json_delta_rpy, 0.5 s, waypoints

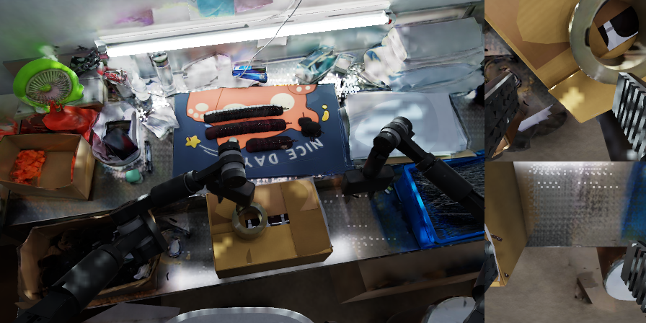R 473 -395 255, -13 -2 -99, 13 -99 0, 73. L 446 27 301, -10 4 -99, -46 -89 1, 56. Camera 53 -19 1314, 47 0 -88, -2 -100 -2

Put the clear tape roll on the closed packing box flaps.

{"done": true}
